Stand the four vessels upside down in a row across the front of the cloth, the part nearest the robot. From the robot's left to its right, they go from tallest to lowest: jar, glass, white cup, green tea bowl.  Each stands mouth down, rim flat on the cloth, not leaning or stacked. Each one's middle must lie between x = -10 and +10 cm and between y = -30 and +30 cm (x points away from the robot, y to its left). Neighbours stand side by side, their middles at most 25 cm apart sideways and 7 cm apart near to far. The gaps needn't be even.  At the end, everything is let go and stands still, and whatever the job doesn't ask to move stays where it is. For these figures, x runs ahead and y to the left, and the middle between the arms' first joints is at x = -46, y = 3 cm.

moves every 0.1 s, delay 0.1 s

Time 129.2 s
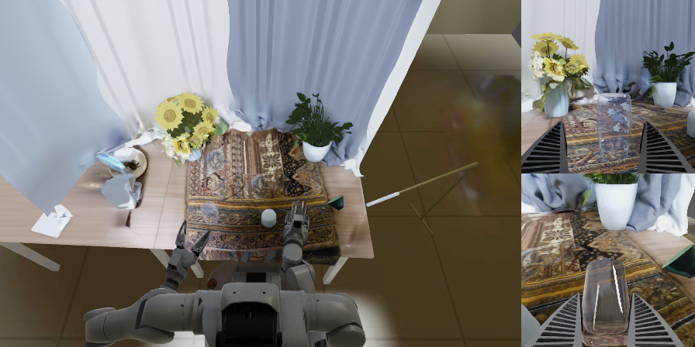C558 R545831405521555581597499476069e543784253 L433821389533495594594501467108e379759291

R493474502503490491490
R494482501502492492490
R496488501501495495490
R499493501501497497490
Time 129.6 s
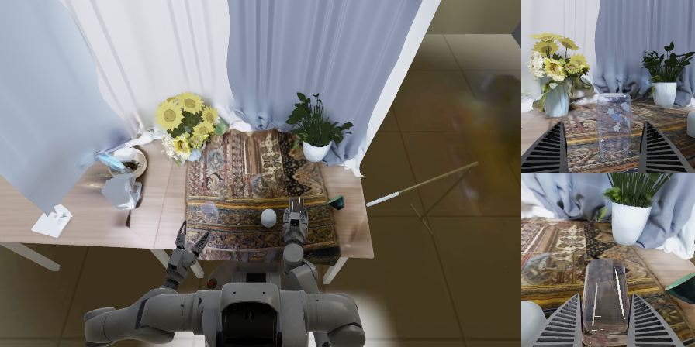C558 R543823406517551584599490486069e549784253 L433821389533495594594501467108e379759291

R500496501
R500498500
R500497500
R500497501
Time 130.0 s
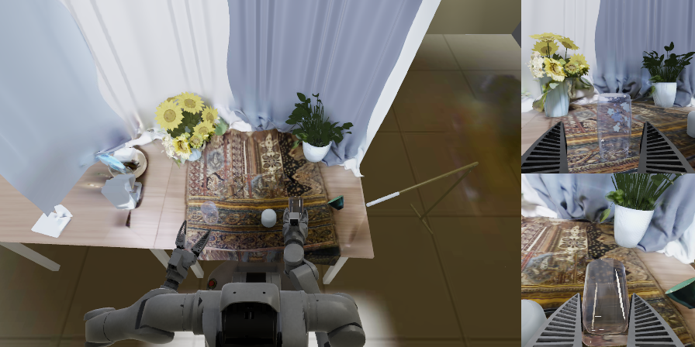C558 R542821406516550585599488489069e551784253 L433821389533495594594501467108e379759291

R500498501
R500498500
R500498500
R500498500
R501498500
R501498501
R500498501
R500498500
R499495500500498499490
R497492501501496497490
R493488501502492492490
R489484502503488489490
R488483502504486487490
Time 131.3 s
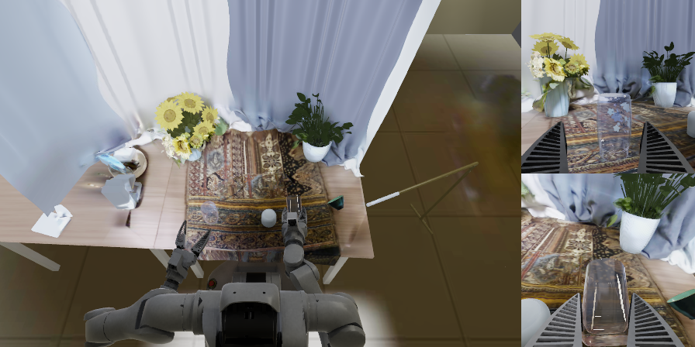C558 R539818406512548587598482496069e556784254 L433821389533495594594501467108e379759291

R489483502505486486490
R488485501505486486490
R489486502505486486490
R488487502505486485490
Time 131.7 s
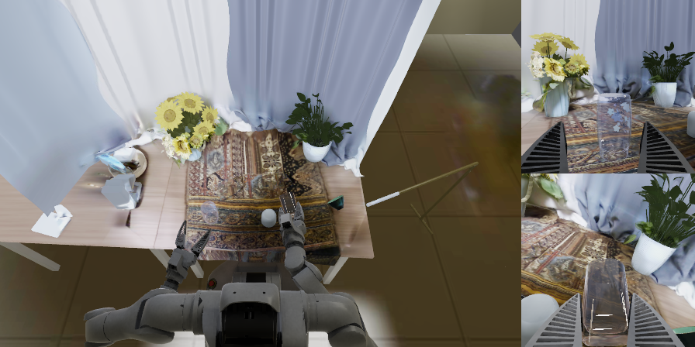C558 R534812407503542591592464514069e571782256 L433821389533495594594501467108e379759291

R488487503505486485490
R488488503505486486490
R490489502505486486490
R488489502506486486490
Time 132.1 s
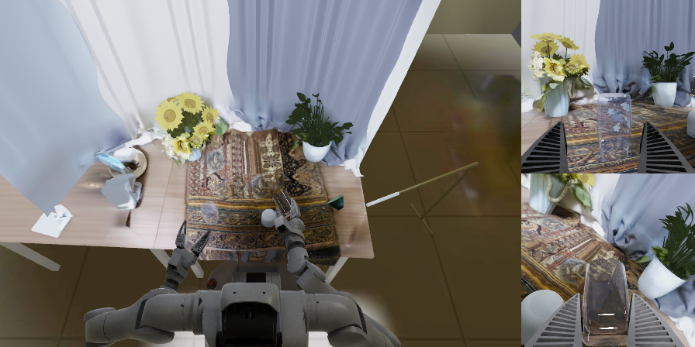C558 R528809407492537593579446528069e585778261 L433821389533495594594501467108e379759291

R488489503506486485490
R488490503506486485490
R489489503506487486490
R488490503506487486490
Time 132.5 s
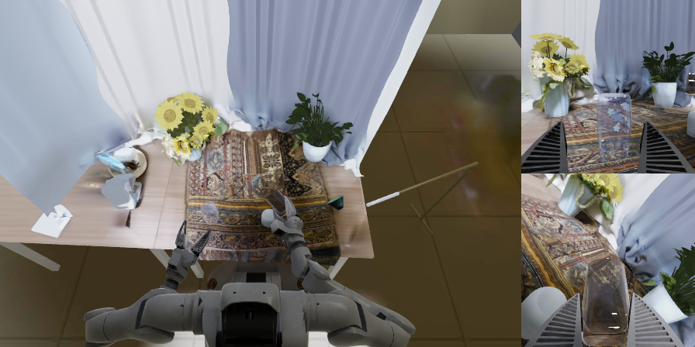C558 R523806407483533593562431537069e595773267 L433821389533495594594501467108e379759291

R488490503506487486490
R489491503507487486490
R488491503507487485490
R489494503506487485490
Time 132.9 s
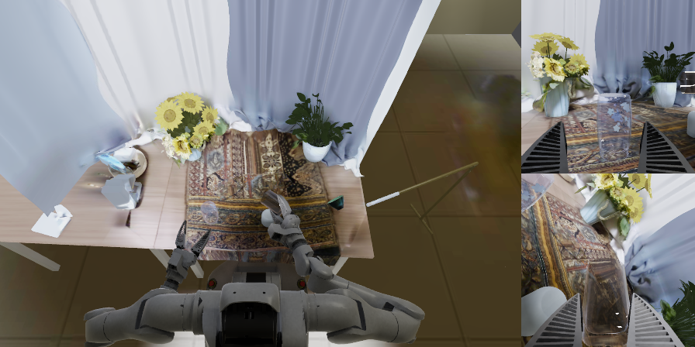C558 R517804407472531591540418541069e604766274 L433821389533495594594501467108e379759291

R490492505506487486490
R490494504507487485490
R490495504507488485490e507491510
R490496504506488485490
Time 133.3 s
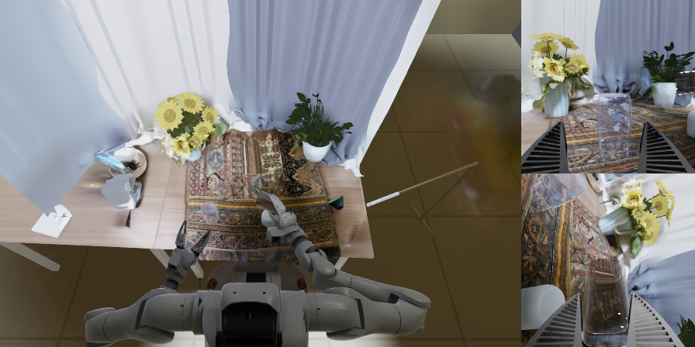C558 R511803407460532586511409539069e609760281 L433821389533495594594501467108e379759291

R489498502506488486490
R489497503506488485490
R489498503506488485490
R489497503506488486490
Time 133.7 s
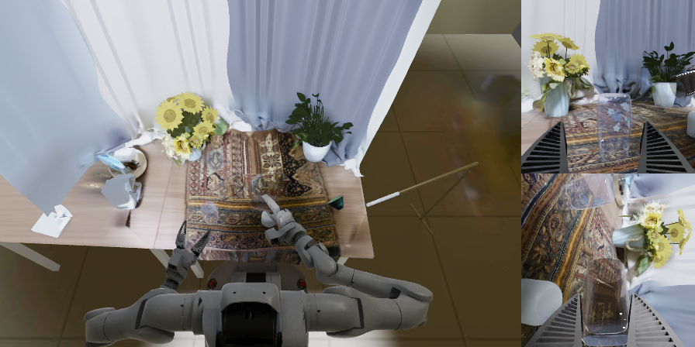C558 R505803407452535581485406532069e611757285 L433821389533495594594501467108e379759291

R490499502506488485490
R489499503506489485490e498501509
R489499503506489485490e497503509
R487500501505488486490
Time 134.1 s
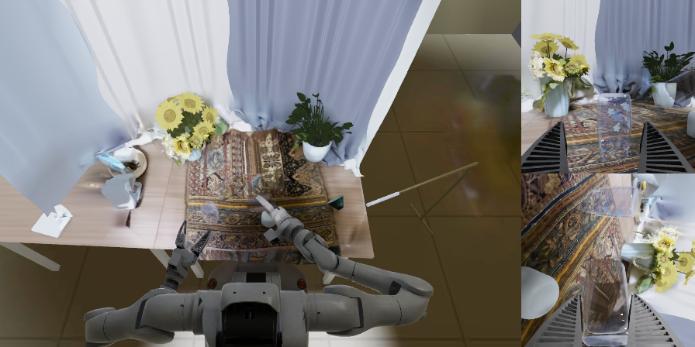C558 R500804406447540575460410521069e612756289 L433821389533495594594501467108e379759291

R488500502505488486490
R488500503506489485490
R487501502506489485490
R486500502506488485490
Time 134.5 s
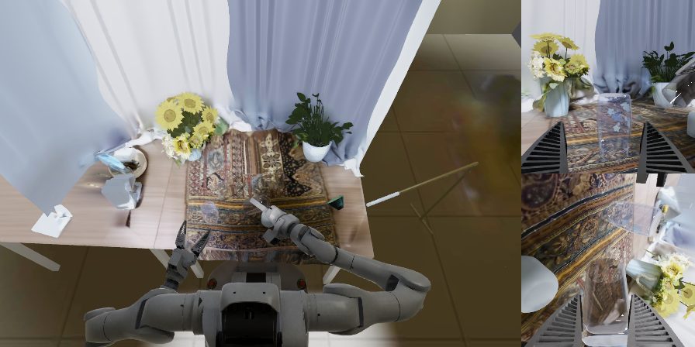C558 R496806406445547569442419509069e611756294 L433821389533495594594501467108e379759291

R487500502505488485490
R487501503505489485490
R487501503506489485490e487509520
R486502502505489485490e485509521
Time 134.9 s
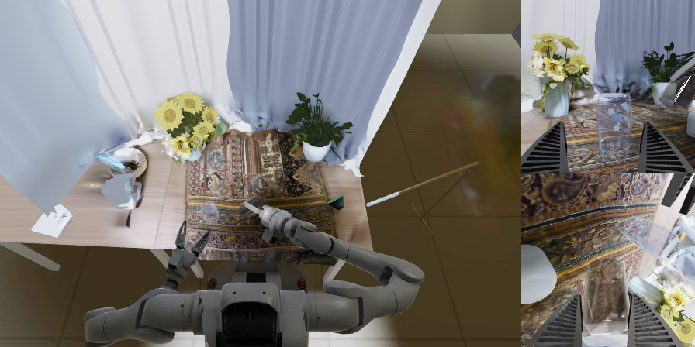C558 R491809405446556562424436491069e607758303 L433821389533495594594501467108e379759291

R486504501504489485490
R486504502505488485490
R486504503505488485490
R486505502505489485490
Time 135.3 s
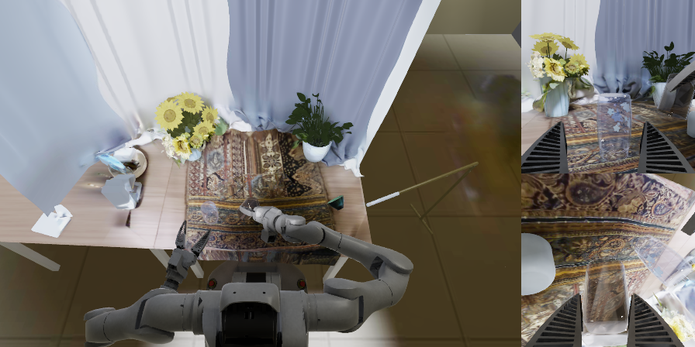C558 R487813404449564558415453477069e602760311 L433821389533495594594501467108e379759291

R486505503505489485490
R486507502504489485490
R487508503504490486490
R488508503503491488490
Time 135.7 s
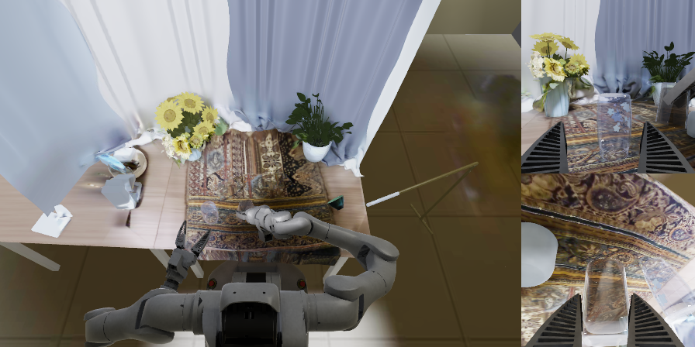C558 R482819403457573553411477460069e593761323 L433821389533495594594501467109e379759291

R489509502503492489490
R491509503503494491490
R492509502502495493490
R494507502501497495490
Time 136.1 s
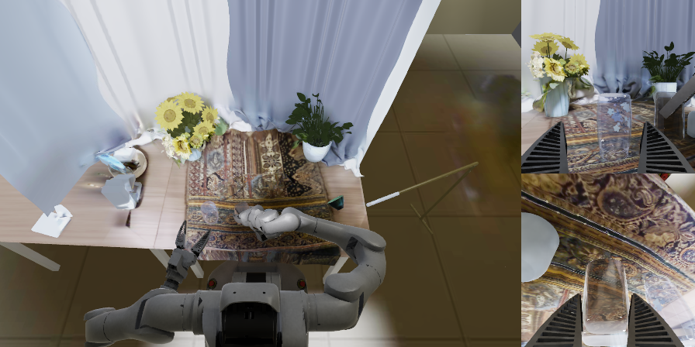C558 R479825403463578550414491450069e585761330 L433821389533495594594501467109e379759291

R496505502501498497490
R498504502
R498505501500499499490
R498505501500499498490
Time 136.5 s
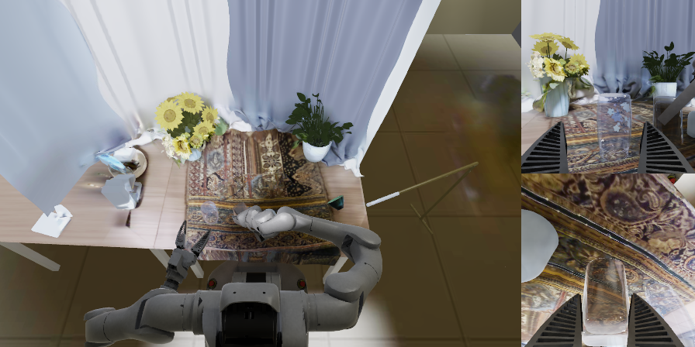C558 R478828403465579550415495448069e583762331 L433821389533495594594501467109e379759291

R498504501
R499503502
R499503501
R498502500
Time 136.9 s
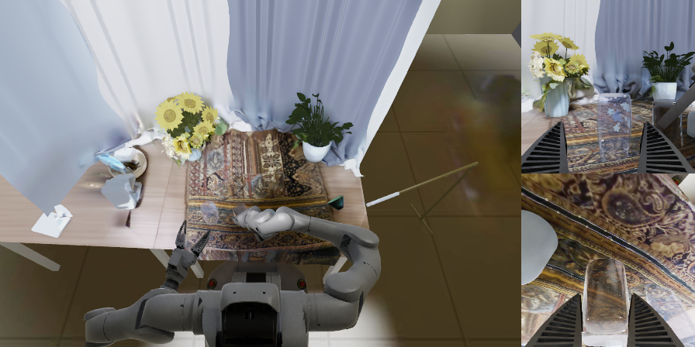C558 R478829404466580550415497447069e581762332 L433821389533495594594501467109e379759291

R498501500
hold
hold
R499501500500500500540
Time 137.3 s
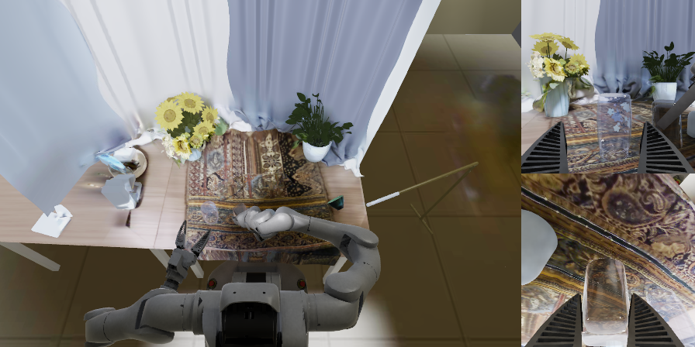C558 R478830404466580550415497447069e581762332 L433821389533495594594501467109e379759291

R499501500500500500540
R499500499500500500537
R500500499500500500510
hold
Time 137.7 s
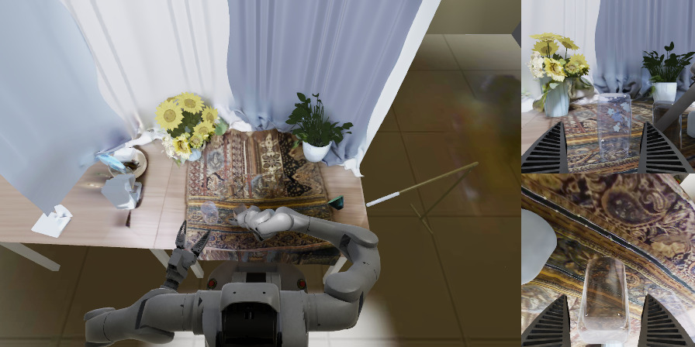C558 R477830404466580550415497447108e581762332 L433821389533495594594501467109e379759291

hold
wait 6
R501497498
R501493496
R504482490499500502500
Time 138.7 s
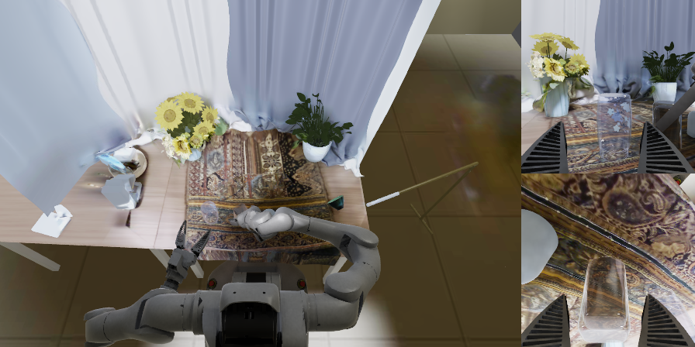C558 R478829404466579550415498447108e581762332 L433821389533495594594501467109e379759291

R507472487498500503500
R519465486496500507500
R527459487494499510500
R539464491492500512500
